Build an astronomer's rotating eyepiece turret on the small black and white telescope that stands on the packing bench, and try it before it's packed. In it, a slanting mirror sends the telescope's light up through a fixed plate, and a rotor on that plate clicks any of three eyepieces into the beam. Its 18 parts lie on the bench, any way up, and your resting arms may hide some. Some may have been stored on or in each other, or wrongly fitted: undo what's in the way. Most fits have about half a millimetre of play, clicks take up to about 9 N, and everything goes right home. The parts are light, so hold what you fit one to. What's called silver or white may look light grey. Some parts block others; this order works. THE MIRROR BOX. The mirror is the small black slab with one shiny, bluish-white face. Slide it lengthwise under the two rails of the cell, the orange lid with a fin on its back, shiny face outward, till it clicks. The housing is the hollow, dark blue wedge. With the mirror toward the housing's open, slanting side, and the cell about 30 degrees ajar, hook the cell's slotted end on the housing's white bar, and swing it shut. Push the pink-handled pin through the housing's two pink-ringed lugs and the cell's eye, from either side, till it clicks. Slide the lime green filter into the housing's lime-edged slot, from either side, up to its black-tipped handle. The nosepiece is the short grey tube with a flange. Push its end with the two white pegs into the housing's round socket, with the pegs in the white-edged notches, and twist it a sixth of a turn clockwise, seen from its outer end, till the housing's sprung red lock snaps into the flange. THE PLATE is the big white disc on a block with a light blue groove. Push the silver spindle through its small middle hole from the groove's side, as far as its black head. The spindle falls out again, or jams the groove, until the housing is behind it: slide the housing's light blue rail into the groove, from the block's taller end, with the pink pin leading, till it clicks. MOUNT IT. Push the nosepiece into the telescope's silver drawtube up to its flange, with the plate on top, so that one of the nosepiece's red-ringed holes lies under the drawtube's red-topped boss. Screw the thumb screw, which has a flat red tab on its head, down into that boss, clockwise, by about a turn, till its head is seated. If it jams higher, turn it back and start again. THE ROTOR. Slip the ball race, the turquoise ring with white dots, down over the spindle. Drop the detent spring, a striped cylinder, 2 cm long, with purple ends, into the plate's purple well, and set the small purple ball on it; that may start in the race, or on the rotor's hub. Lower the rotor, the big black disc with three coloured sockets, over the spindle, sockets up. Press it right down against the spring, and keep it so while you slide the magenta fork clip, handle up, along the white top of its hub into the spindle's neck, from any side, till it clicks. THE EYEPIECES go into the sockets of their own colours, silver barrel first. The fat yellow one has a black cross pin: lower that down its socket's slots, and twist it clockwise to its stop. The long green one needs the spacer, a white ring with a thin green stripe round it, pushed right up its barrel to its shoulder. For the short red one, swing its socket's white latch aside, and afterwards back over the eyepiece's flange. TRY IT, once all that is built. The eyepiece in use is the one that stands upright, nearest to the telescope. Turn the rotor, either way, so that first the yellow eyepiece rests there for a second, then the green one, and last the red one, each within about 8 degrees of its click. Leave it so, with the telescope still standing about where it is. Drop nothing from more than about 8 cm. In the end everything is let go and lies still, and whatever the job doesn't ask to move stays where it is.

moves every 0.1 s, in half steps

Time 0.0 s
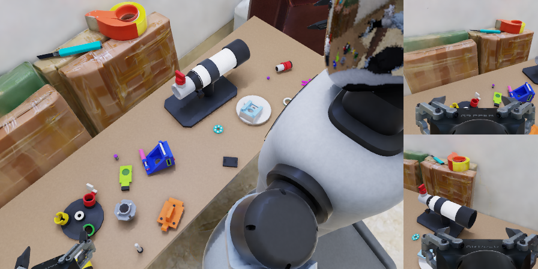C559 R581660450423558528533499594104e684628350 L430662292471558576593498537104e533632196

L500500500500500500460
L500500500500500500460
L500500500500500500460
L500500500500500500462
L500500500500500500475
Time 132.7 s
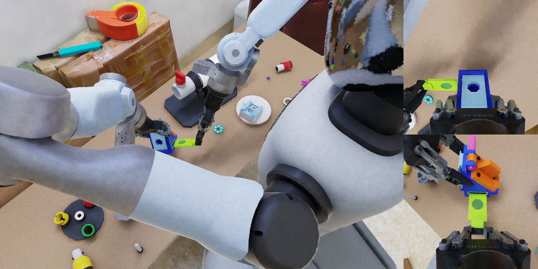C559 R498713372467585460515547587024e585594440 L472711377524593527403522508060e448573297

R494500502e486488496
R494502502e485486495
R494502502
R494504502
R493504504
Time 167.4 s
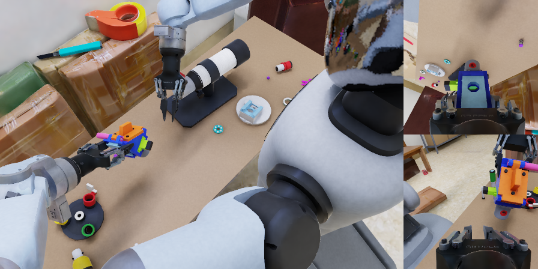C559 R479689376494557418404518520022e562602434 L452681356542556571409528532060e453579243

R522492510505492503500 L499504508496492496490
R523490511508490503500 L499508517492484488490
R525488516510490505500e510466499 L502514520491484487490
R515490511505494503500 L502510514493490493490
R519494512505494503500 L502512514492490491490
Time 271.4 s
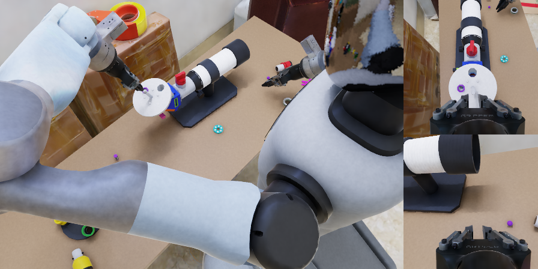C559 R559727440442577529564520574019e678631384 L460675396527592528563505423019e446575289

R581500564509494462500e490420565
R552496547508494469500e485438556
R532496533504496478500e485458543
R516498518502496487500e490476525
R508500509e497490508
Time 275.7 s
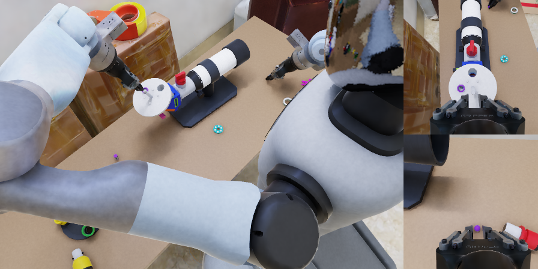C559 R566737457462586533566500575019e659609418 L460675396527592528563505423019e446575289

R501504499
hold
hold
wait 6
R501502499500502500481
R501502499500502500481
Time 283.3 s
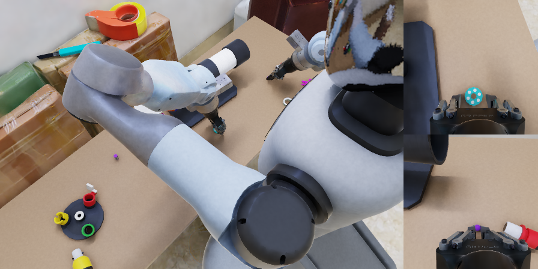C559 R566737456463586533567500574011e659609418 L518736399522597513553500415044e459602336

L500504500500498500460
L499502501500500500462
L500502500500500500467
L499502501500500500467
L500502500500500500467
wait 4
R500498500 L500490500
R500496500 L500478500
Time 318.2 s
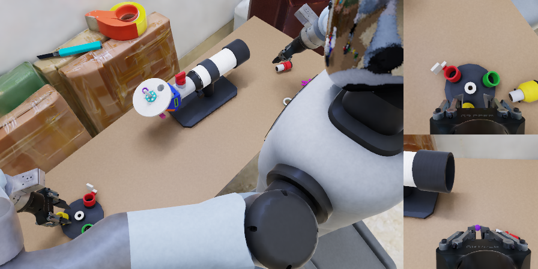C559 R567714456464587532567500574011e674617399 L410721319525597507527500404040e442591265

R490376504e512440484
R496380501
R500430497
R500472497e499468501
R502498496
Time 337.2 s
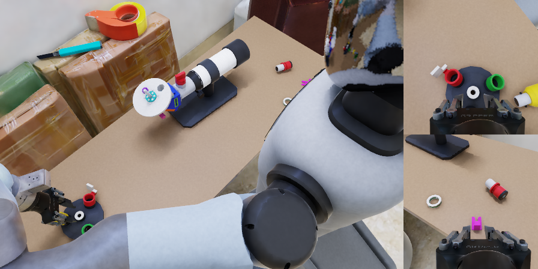C559 R607730448435574514522500598027e682635359 L412725321526596507526500403040e441595265

R496506501 L503508500
R494506502 L503510500
R493508501 L504512499
R494506502 L503512500
R494506502 L503510500
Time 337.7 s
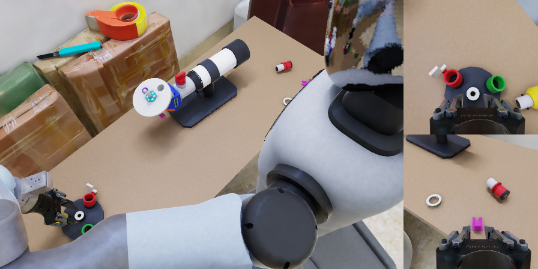C559 R606731448435574514521500598027e682636360 L413727321527596508526500404040e440596266

R493506504 L503510500e501514492
R494504502 L501506501e501514489
R497504503 L503508500
R496506501 L501510499
R494506502 L501510499
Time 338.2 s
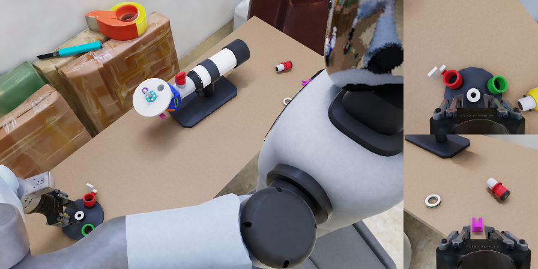C559 R605732449435574514521500598027e682637361 L414729321527596508526500403040e440598265

R494506502 L501510499
R494506502 L503510500
R494508502 L503510500
R494506502 L503510500
R497504503500500500473 L501506501500502500461e501510492
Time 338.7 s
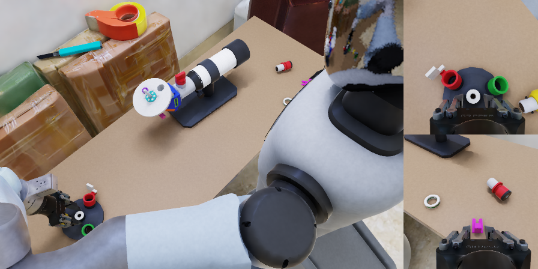C559 R604734449435574514521500598022e681637362 L414731321527596507526500403035e440599265

R499502501500500500473 L500502500500500500461e501508492
R499502501500500500483 L500500500501498501472
R499500501500500500487 L499500499501498501475
R499500501500500500487 L499500499500500500475
R499500501500500500487 L499502499500500500475
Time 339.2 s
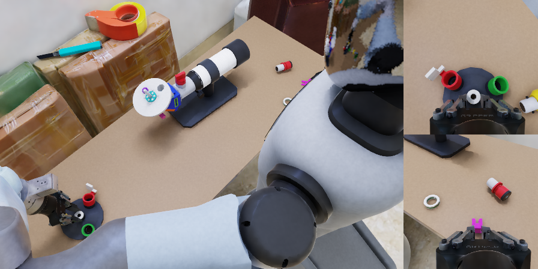C559 R604734449435574514521500598014e681637362 L414731321527596508526501403026e440600264

hold
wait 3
R500486500 L501486499
R500472500 L501474499
R497452497 L501452504
R495442494 L502440509
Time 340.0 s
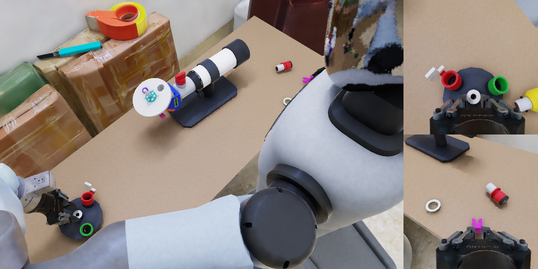C559 R604728449435575514522500598013e682635361 L415725321527596507526500403026e441597261

R495414494 L501412510
R497390497 L500390506
R497378500 L497376508
R497378500 L498376510
R499428499 L497424508
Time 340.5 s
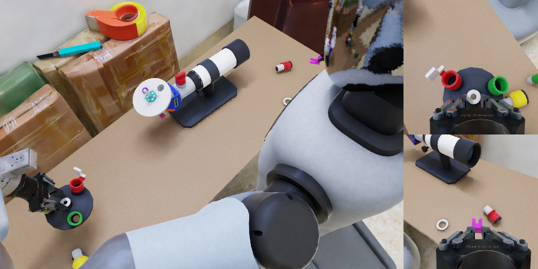C559 R603702449435574514521500598013e684628356 L415700321527596507526500403026e445589253

R499476499 L497472508
R500500494
R499500496
hold
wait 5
R490492504e501496507
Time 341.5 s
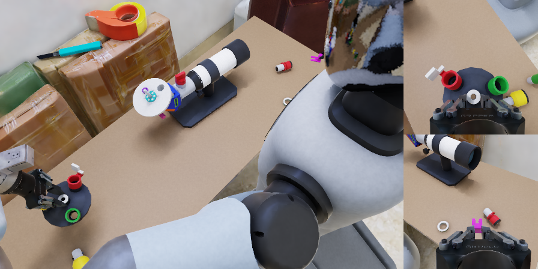C559 R603700449435574514521500598013e684627356 L415698322526596508526501403026e446588252

R464476513501502504490e502486520
R426456522504504507490e503474537
R394444516502504509490e503466551
R370440501499502508490e500460564
R358448479497500505490e497456572
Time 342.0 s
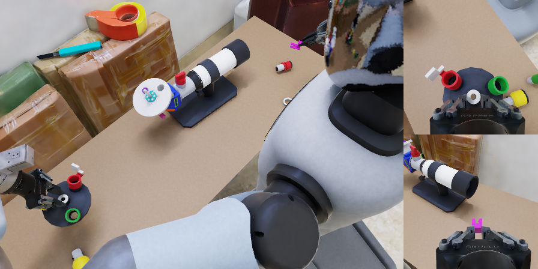C559 R580689453430570518527502596013e684620366 L415698322526596508526501403026e446588252

R360462450491498502490e491456577
R370478423486496496490e485458577
R388494404483494493490e481464575
R410506393484492491490e480472568
R438514397484492488490e481478557
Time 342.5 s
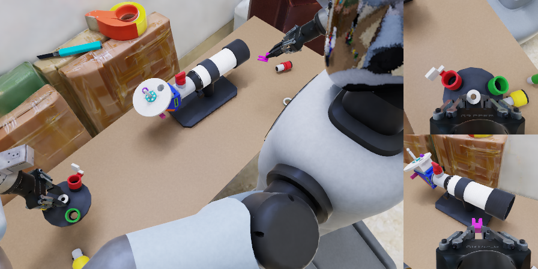C559 R554686435433574509527513596013e681611383 L415698322526596508526501403026e446588252

R457512412488492489490e483484544
R476506446495494494490e490492528
R490502477e496496511
R496500496
hold
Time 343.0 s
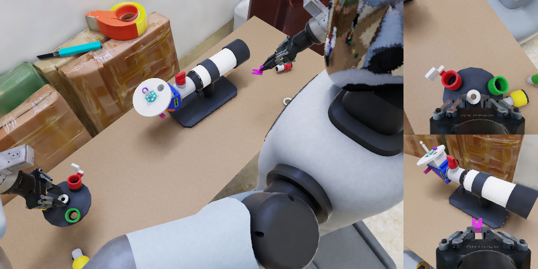C559 R549687423437577502524517596013e679609389 L415698322526596508526501403026e446588252

hold
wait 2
R493496501e497500508
R474488501501498504490e490504522
R449476503502496509490e482508540
R423462504504496510490e470510559
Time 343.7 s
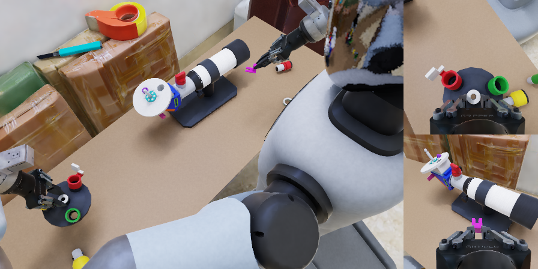C559 R543685423434575501522517596013e677609393 L415698322526596508526501403026e446588252

R403452503503496513490e456508577
R387442496505494514490e444504587
R377434488506494516490e429498595
R374428475505494514490e416490598
R376428466504494510490e402480598
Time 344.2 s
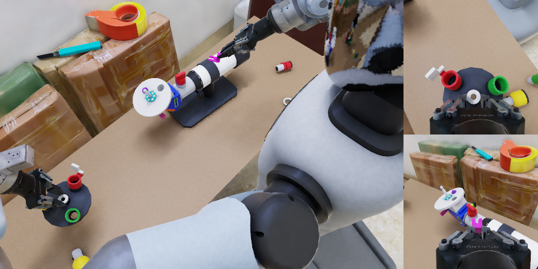C559 R511669419425566500516517597013e658608418 L415698322526596508526501403026e446588252

R381434453504494507490e385468594
R390436445505496503490e376450583
R405446435507496496490e365438571
R422458430510496491490e359428555
R439470431514498485490e360420535
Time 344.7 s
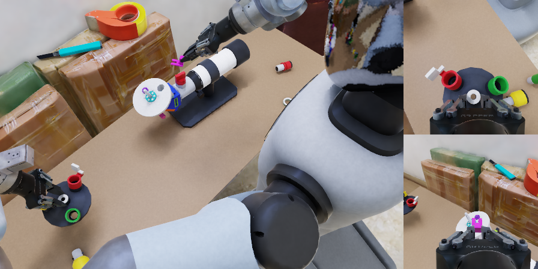C559 R488657402428569501513512598013e625595436 L415698322526596508526501403026e446588252

R457482434517500483490e360412517
R473490439521502481490e367410498
R492500448523502477490e375410483
R507506459524504476490e387414469
R517506474527506479490e400422460
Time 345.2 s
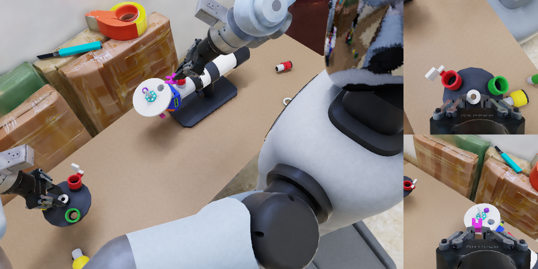C559 R485657388443581517517491598013e594574434 L415698322526596508526501403026e446588252

R524506482527504479490e415430455
R525504489525504480490e428440455
R521500497522504486490e443452460
R517498501518504490490e461466468
R511498504510502494490e479480479
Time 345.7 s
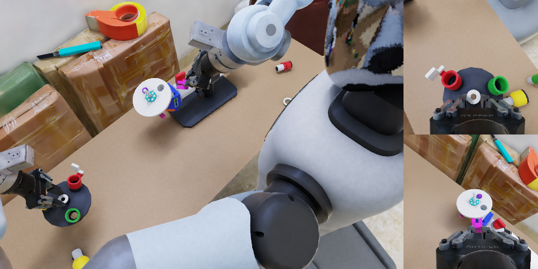C559 R492659385456584533517471594013e578562425 L415698322526596508526501403026e446588252

Re493490493
R498496504
R498498504
R498498504
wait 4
L503490521501504499490e496496511
L514464576509514498490e490488543
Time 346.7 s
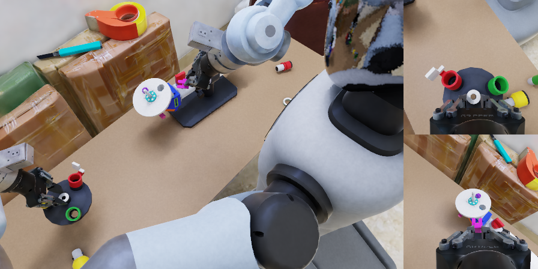C559 R492658386457583534517470594013e577560424 L415698323527596508525501403026e446588252

L533434649516526497490e484476584
L568410707523536493490e483472619
L611402733526542487490e487476639
L643404728525546483490e495486646
L659416701524544482490e504494638
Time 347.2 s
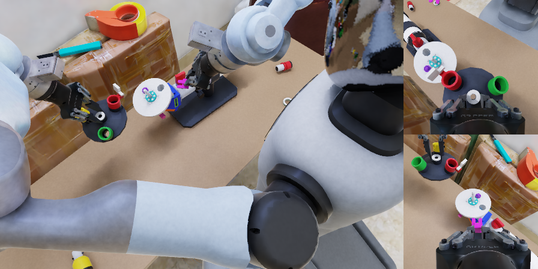C559 R492658386457583534517470594013e577560424 L441674376543589516492522403026e443582282

L645434655519536483490e509500610
L595460589512522489490e509504567
L537486536504508496490e504504529
L505500509
hold
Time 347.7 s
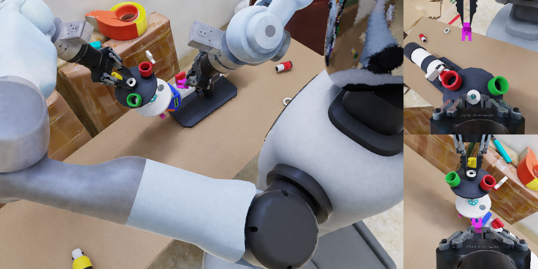C559 R492658386457583534517470594013e577560424 L457666392550585516481529406026e444582296

hold
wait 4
L503504503
L504508504
L504510504
L503510503
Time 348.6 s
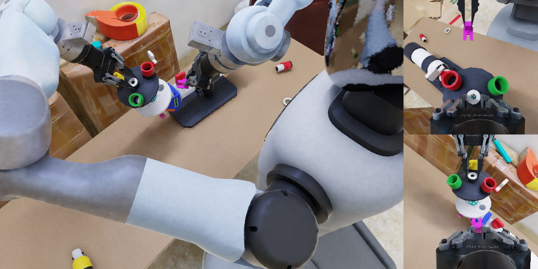C559 R492658386457583534517470594013e577560424 L458668393551585516481530406026e444583297

L503510503
L503510503
L504510502e494516500
L503510500e494518500
L504508502501502499490
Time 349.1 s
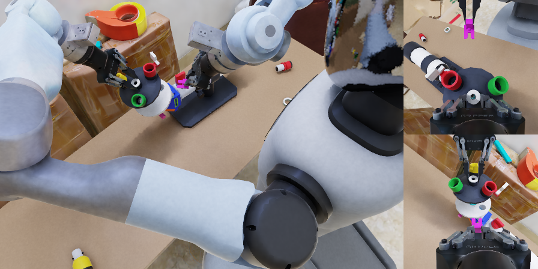C559 R492658386457583534517470594013e577560424 L459670394551585516480529407026e443585297

L501510501
L500510503
L503508503
L503508503
L501506501
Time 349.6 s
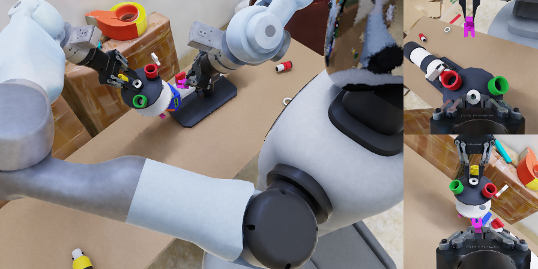C559 R492658386457583534517470594013e577560424 L460672395551585516480530407026e443586298

hold
hold
hold
L500504500499500499490
L503508500499498496490
L504510502
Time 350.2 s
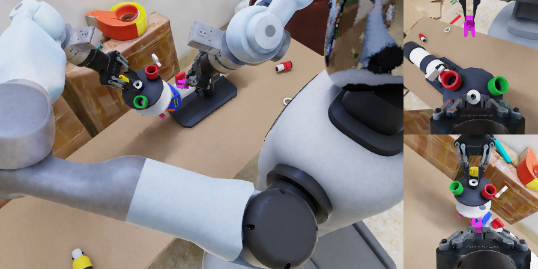C559 R492658386457583534517470594013e577560424 L460673395552584516481530407026e443587299

L503506500
L500504500
hold
L501506499
L500506500e497514500
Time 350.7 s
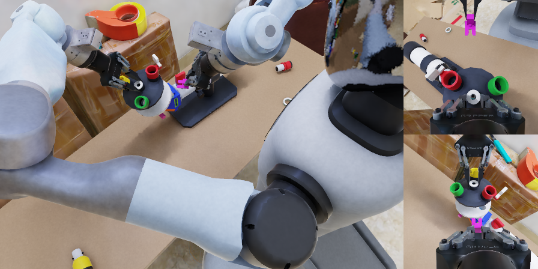C559 R492658386457583534517470594013e577560424 L461674396552584517481530407026e443588299

L503508500e496516501
L503506500
L500506500
L501508501
L501508501
